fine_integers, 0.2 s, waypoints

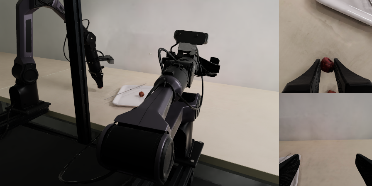R 188 -278 227, 99 12 -9, 12 -99 -7, 100. L 312 201 42, 17 -14 -98, -69 -73 -2, 23. Camera -515 -461 380, 83 44 -35, 48 -88 0
18773,-27790,22706,-22272,-653,-20291,9980,31235,20137,4173,28417,-11328,3229,2320

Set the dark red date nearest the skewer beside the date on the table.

18774,-27792,22712,-22273,-655,-20295,9980,30844,20533,2465,28461,-11160,2947,2228
